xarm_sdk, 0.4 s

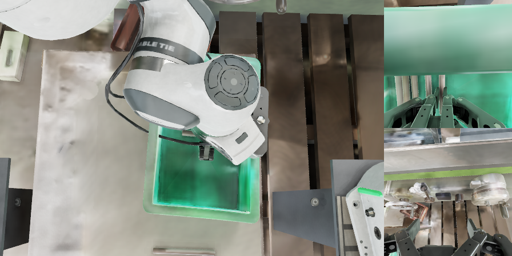R 346 -493 467, 49 2 -87, -4 -100 -4, 89. L 134 -73 24, -1 1 -100, -100 7 1, 11. Camera 1 -7 809, 18 -5 -98, 0 -100 5
right.set_servo_cartesian([346.1, -493.3, 467.0, -177.1, -29.4, -3.7])
right.set_gripper_position(850)
left.set_servo_cartesian([134.1, -73.2, 24.3, 179.3, 0.4, -94.1])
left.set_gripper_position(106)

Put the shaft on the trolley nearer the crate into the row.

left.set_servo_cartesian([132.6, -76.3, 24.1, 180.0, 0.0, -92.8])
left.set_gripper_position(4)
